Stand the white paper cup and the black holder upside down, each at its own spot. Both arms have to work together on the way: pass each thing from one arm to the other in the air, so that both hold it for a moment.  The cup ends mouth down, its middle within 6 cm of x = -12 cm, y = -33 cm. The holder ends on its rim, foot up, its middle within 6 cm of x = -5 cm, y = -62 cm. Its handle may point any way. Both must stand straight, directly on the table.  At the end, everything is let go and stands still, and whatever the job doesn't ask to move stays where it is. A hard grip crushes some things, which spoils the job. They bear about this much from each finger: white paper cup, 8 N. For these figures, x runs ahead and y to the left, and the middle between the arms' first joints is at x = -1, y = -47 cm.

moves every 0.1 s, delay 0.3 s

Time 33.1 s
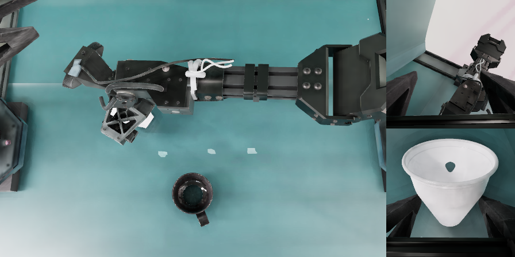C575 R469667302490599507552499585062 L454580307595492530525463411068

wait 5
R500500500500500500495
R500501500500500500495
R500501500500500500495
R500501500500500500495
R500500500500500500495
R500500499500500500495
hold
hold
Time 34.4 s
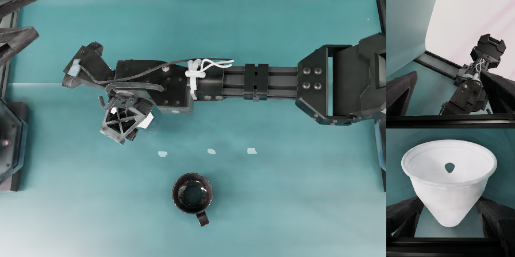C575 R469667302490599507552499585054 L454580307595492530525463411068

hold
R500499500500500500508
hold
hold
hold
hold
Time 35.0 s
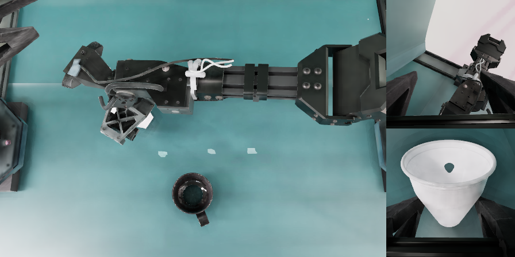C575 R469667302490599507552499585053 L454580307595492530525463411068

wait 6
R503486502501503502500
R508472503502507504500
R513461506503516511500
R516454510505523517500
R516459512506526520500
R517467511505526521500
R518476509504525520500
R517480509503525521500
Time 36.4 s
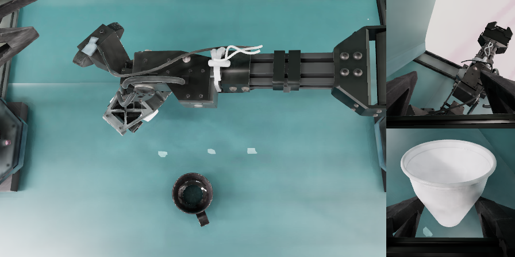C575 R473656305480597514570504571053 L454580307595492530525463411068

R516482507502524521500
R516484504502522521500
R516486504496518522500
R515488504490514524500
R515489507485512524500 L505507503500500503500
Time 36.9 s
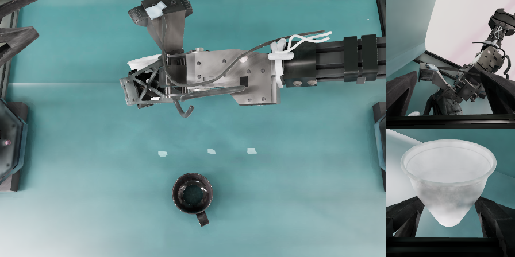C575 R480646312461587530590529533053 L454580307595492530525463411068

R517491510482511524500 L511513505499499505500
R517492510479508523500 L519523508498499508500
R515495507480506520500 L524529511497499510500
R511497506485505515500 L517519507498499507500
R513496507486510516500 L518518507498500507500
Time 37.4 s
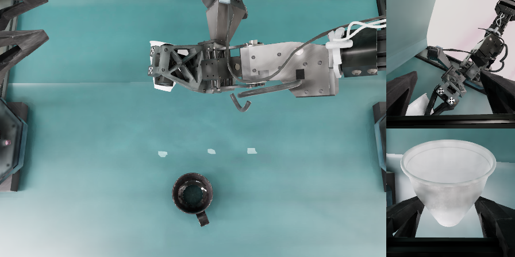C575 R486640314435573523575567500053 L457585309595498531528464411068

R516496507485516519500 L523519508498500507500
R515496508487519520500 L528526510497499510500
R512499506493514513500 L518515507499499506500
R513500507495516512500 L518514507498500505500
R513500506497523513500 L522517509498500507500
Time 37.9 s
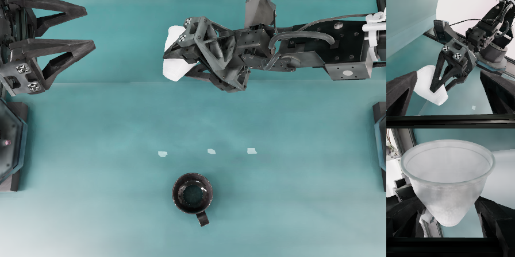C575 R490637318422559520554580474053 L466597312594512532534465412068

R514501506498528514500 L527524511498499509500
R514503504500531514500 L528526513498499510500
R515506505501531513500 L528526512497499510500
R515508505502531513500 L529525512498500510500
R515508505502530513500 L529525512498500509500
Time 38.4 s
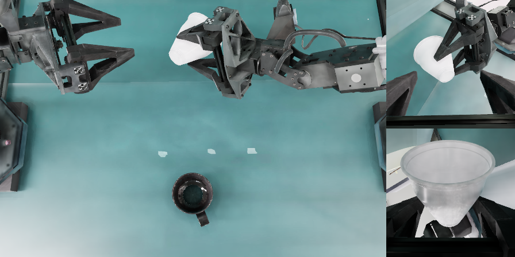C575 R494632323420541543521587456053 L476610316591528531539468414068

R512505504502525512500 L524520510498500508500
R509504503502519510500 L520514508499500506500
R505505500502510505500 L512504505
R502506498502504500500 L506496503
R500505497 L503491501
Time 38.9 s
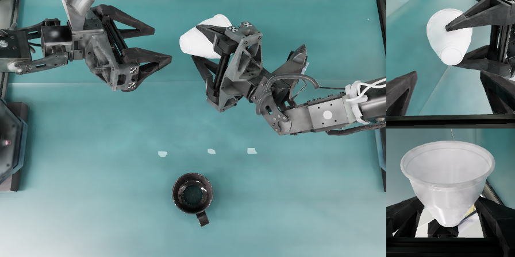C575 R500632326439525575479587455053 L487624321585544530545471416068

R499505496 L501491501
R499506496502498498500 L501491500
R499506496502498498500 L501491500
R499505496502498498500 L501492500
R500504498 L500492500
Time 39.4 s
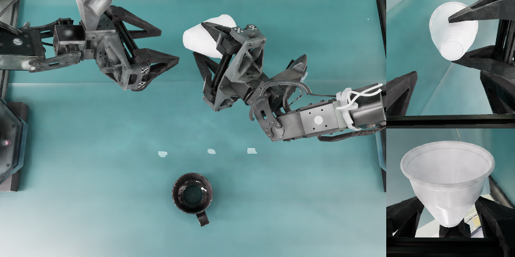C575 R501632327444522580473586457053 L489626322583546530546472416068

R501503499 L500493500
R502502500 L500496500
R502502500
R501502500
R501501500
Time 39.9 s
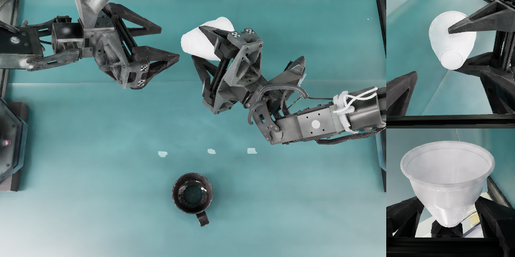C575 R500633326443521579474587458053 L489624322584545530545471416068

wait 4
L509506500500501499500
L518509501501501497500
L523514505
L524516506
L521513507
L518511506
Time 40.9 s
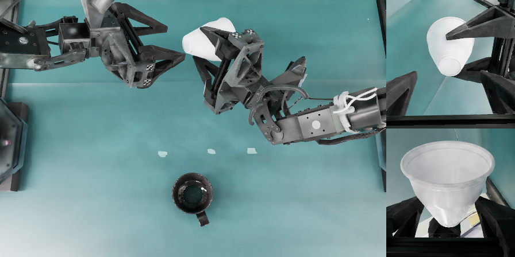C575 R501633326443522579475587458053 L494626323586542530544471415068

L512509504500500501489
L508507502500500501489
L504505501500501501493
L502504500
L501504500
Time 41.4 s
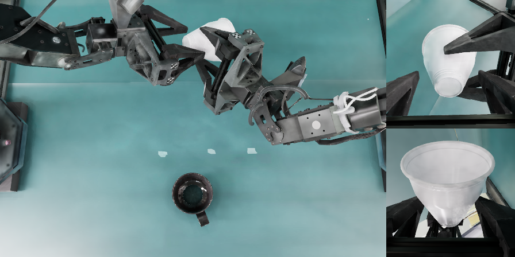C575 R501633326443522579475587458053 L500629325586542530544470415061

L500504500
L500504501
L500503500
L500503501
L500501500
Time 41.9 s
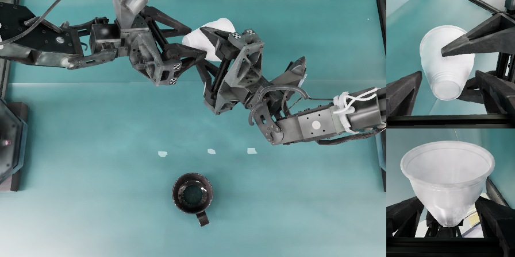C575 R501633326443522579475587458053 L501629325586542529543471415057

hold
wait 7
L500500500500500500495
L500500500500500500495
L500500500501500500495
L500500500500500500495
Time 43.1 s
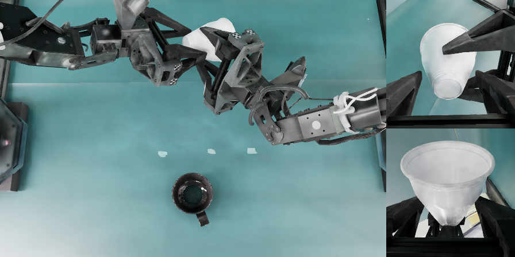C575 R501633326443522579475587458053 L501630325586543529544471415056

L500500500500500499495
L500500500500500500495
L499500500500500500495
hold
hold
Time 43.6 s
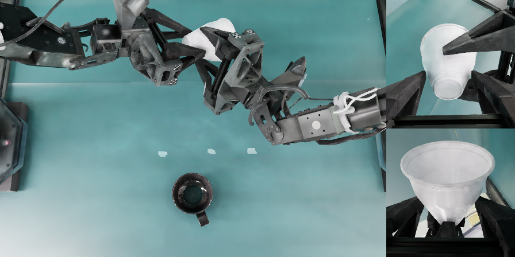C575 R501633326443522579475587458053 L501630325586543529544471415048

L500500499500500500508
hold
hold
hold
hold
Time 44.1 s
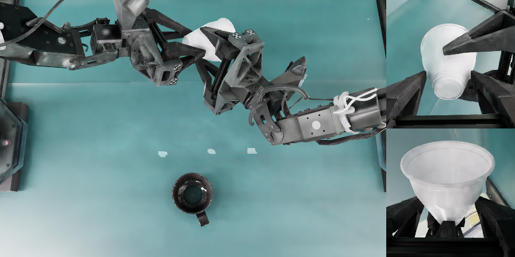C575 R501633326443522579475587458053 L501630325586543529544471415047

hold
hold
R500499500500500500516
R500500501500501500516
R499499501500500500510
hold
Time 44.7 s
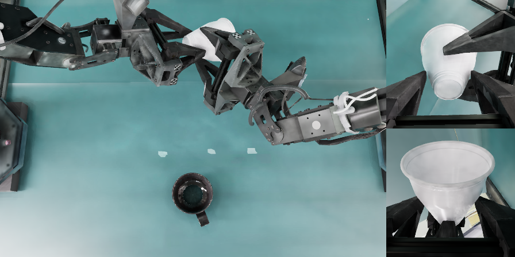C575 R501633326443522579475587458056 L501630325586543529544471415047

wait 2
R508496488501499498500
R517492476502498496500
R527485461509490490500
R533482454514483483500
R533482458518480480500 L493500489499503506500
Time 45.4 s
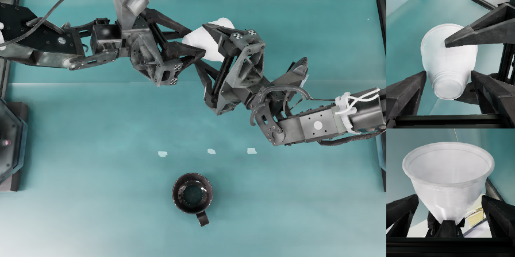C575 R502633324443522579476588458068 L501630325586543529544471415047

R530484465520480480500 L487500477499505512500
R526488471521479481500 L479499460499510519500
R523490474522479481500 L473500448498514524500
R521490476523479482500 L469502444498516528500
R520491476524478483500 L469502444499517528500
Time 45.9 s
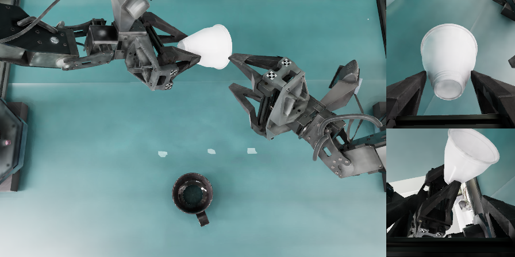C575 R515624307430520568508598480068 L498630321582551526543474413047

R519493478525479484500 L471500447500517527500
R518493478526479486500 L473499447502519526500
R517494479527479487500 L474501449503520526500
R517494480528479488500 L475502450503520525500
R516495481529479489500 L476505452504521525500
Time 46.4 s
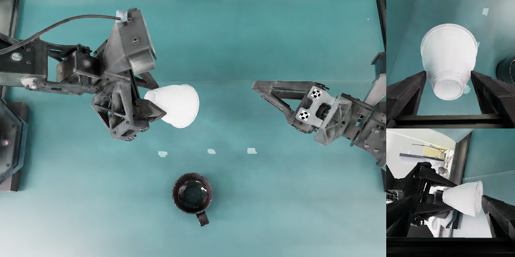C575 R524618297415517550533592523068 L485633296558581507528487405047

R516495481529480491500 L476510452504521525500
R515497482529480492500 L477516453505522524500
R515497483530481493500 L478519454506522524500
R514497486531482495500 L480530456506522523500
R514497486531482496500 L482539458507521521500
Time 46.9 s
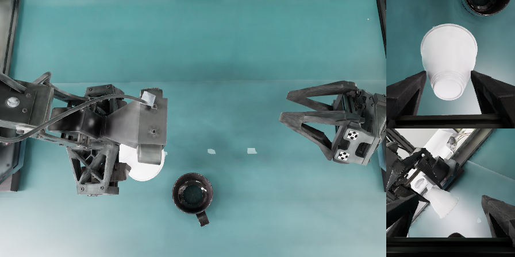C575 R531612289405512528529565570068 L472636274524597498499498400047

R513498487531483498500 L489542471505514515500
R513498487531483499500 L496539484503508509500
R510500489526486499500 L502528496501503504500
R508502492521489499500 L503519499
R504504495512494499500 L500510501
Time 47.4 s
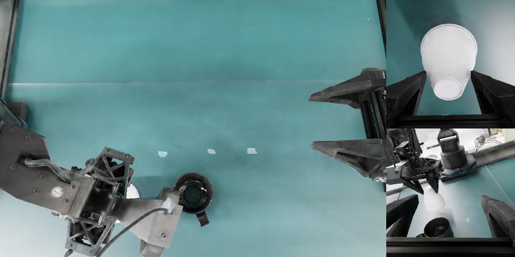C575 R538606282400505505506523597068 L464651256495600503470501405047

R501507499505498498500 L498506501
R499508500500500497500 L497505501
R498507501499500497500 L497504501
R497507501498501497500 L496504501
R497507502498501497500 L497504502
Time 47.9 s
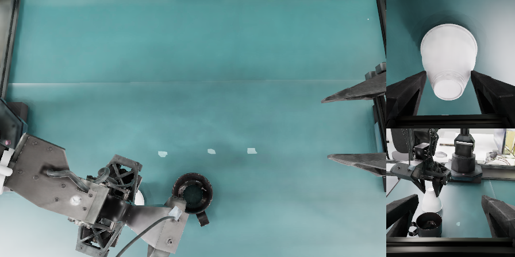C575 R541604279400503493493498600068 L465656255494600503468501405047

R498507501498501497500 L497503501
R498503500 L498501501
R499503500
hold
hold
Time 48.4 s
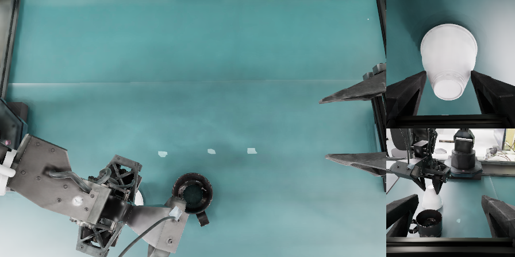C575 R541606279400505494494499600068 L465657255493600503468501405047

hold
hold
L501499500500500500515
L501500500500500500515
L500500500500500500509
hold
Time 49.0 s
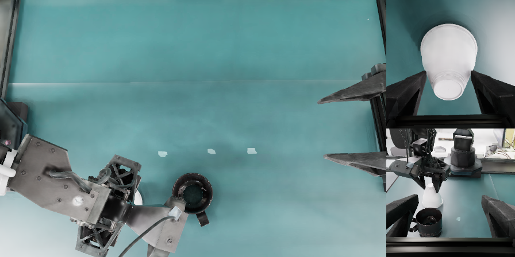C575 R541606279400506494494500600068 L464657256492600504468501405050

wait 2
L502485500
L504471500
L512448503498502497500
L520432506495504495500
L534434517490509491500
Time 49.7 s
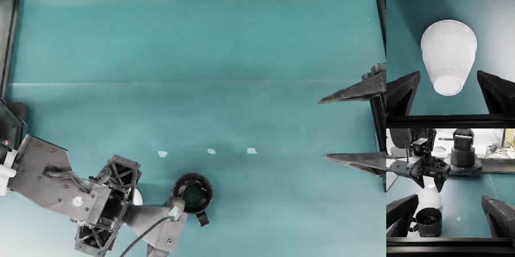C575 R541606279400506494494500600068 L463656256490599504468501405061

L544443525487514488500
L554465534486518483478
L558481538486520480478
L560505532488520479488
L559523526491519480500
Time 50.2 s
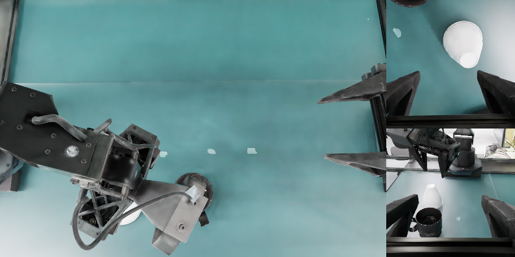C575 R541606279400506494494499600068 L475634262498600494452493412057

L544531510494513486500
L531530499496506491500
L517517495498502496500
L509505495
L505498496
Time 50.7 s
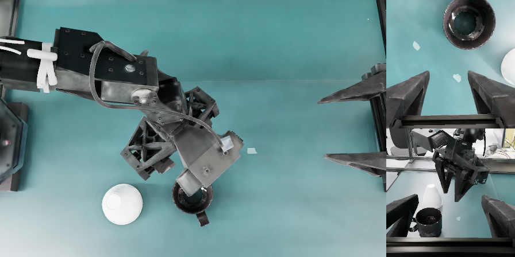C575 R541606279400506494494499600068 L496642275518596477428497431040

L505495496
L505494496
L504494496
L504494496
L503496497
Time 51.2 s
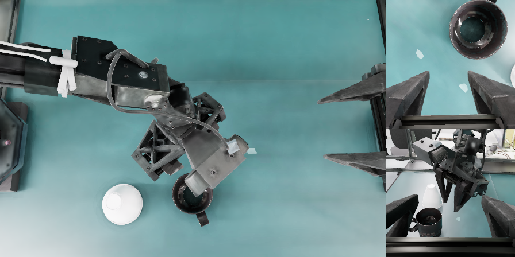C575 R541606279400506494494499600068 L498646274519595477428497431040

L502497499
L501498500
hold
hold
hold
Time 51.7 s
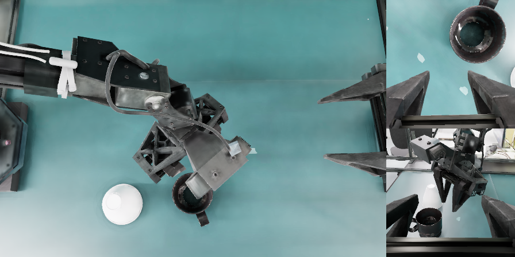C575 R541606279400506494494499600068 L499645273520595476427498431040

L502503496
L505507493
L509519488
L511529484500501500500
L510532484
L509530487
L507525492500500501494
L506521495500499501494
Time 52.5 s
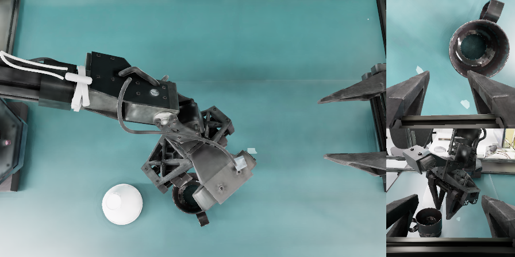C575 R541606279400506494494499600068 L502651269521595476426499432040

L503515497500499501487
L501511498500499501489
L500507499500500501487
L500505500500500500487
L500503501500499500488
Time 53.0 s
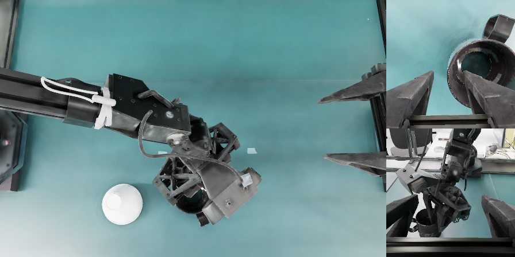C575 R541606279400506494494499600068 L505659265521595476426499433026

L499504501500500501490
L498504501500500501492
L498504501500500501495
L499502501
L499502501
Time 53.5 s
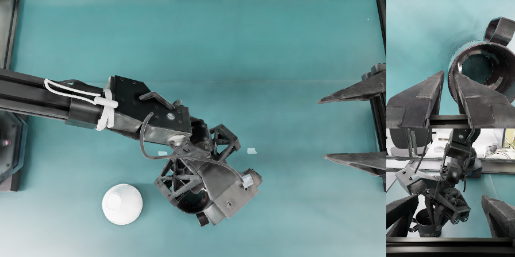C575 R541606279400506494494499600068 L505660265521595475426499432005

L498503501
L499502501500500501504
L498502500
L499502501
L499502500
hold
L499503500
L499502500
L499502500
L498503500
hold
L498502500
L498487502500497498500
L498473504499495496500
L497459512497486488500
L497449519496478479500
L497456525497472475500
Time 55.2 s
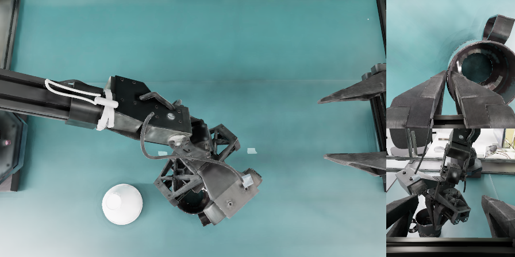C575 R541606279400506494494499600068 L505659265521595475427499432003

L497465526499471474500
R496502502500500501495 L497473524499472474500
R492503503500501501495 L497476522498474474500
R485507508499503500495 L496478520492478472500
R481508511498504500495 L496480519489483471500
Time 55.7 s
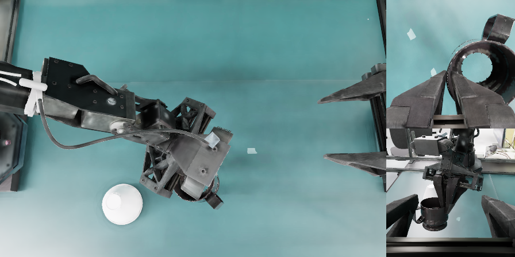C575 R540606279400506494494499600067 L504645274554583487458513410003

R478508512498505501495 L495481521484486470500
R478507512498504501500 L495482525480489470500
R478508512499504501500 L494484525481490470500
R479507513499504501500 L493485523482490469500
R479506512498504502500 L492491522482489470500
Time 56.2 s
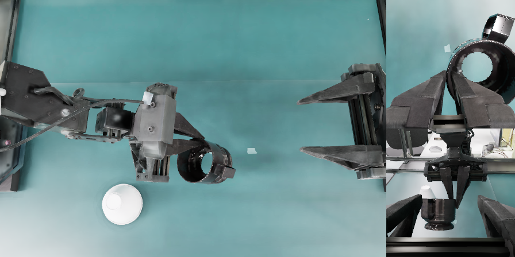C575 R533610282400506497497500600059 L503638283584554498495504400003

R479507512498504501500 L492493524482488470500
R482504511498503502500 L492495522485489475500
R486503510498503501500 L492497518488491480500
R493500508 L494499510493495489500
R498499505 L495500506497498495500
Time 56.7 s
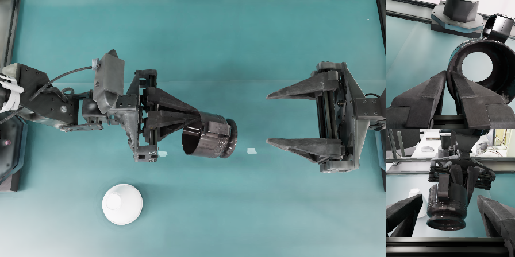C575 R523614285400506501501501600059 L502632293599511505507476403003

R500497503 L496502502
R500496503 L496502501
R501497503 L496502502
R501497503 L496502501
R501498502 L497501501
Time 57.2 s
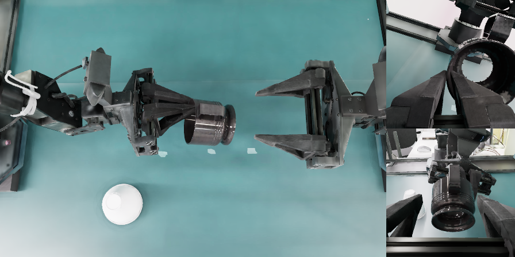C575 R520615287400506503503502600059 L501631296599498510509467406002

R501498502
hold
hold
hold
hold
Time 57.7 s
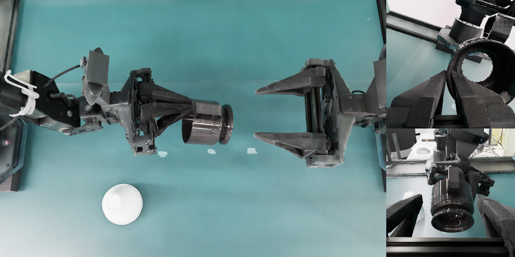C575 R520615288400505503504502600059 L500631296599498510509467406002

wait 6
R498502500
R495502500
R482506501
R470508503
R466504503
R468501502
R473498502501501502493
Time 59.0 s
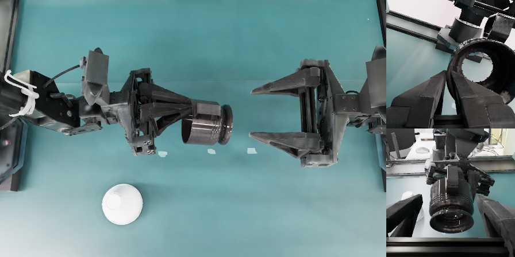C575 R517616288400506504504503600059 L500631296599498510509467406002

R477497502501501502493
R484497500501500502486
R489497499501500501486
R493497499501500501486
R495496499501500501486
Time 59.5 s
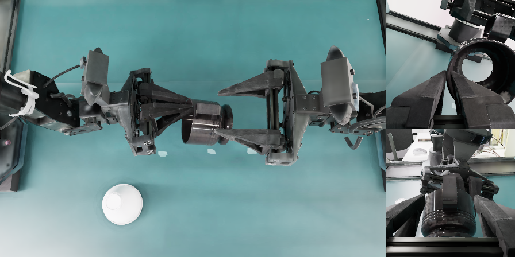C575 R506618289400505504505503600050 L500631296599498510509467406002

R497498499501499500486
R498497499501499501486
R498498499501500500486
R498496500500500501487
R498497498500500501490
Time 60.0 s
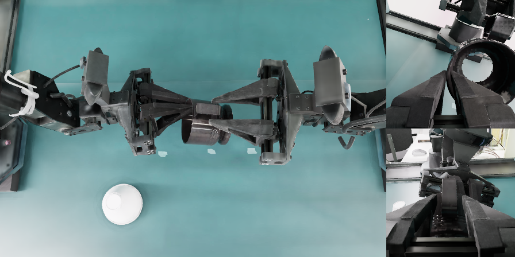C575 R504618289400505504504503600024 L500631296599498510509467406002

R498497499500500501494
R498497499500500501494
R499498499501499500494
R499498499
R499498499
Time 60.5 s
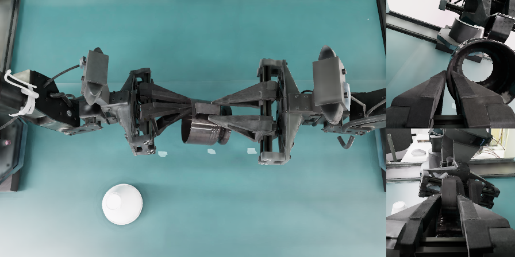C575 R504618289400505505505503600016 L500631296599498510509467406002

hold
hold
L501500500500500500528
L501500500500500500528
L501499500500500500518
hold
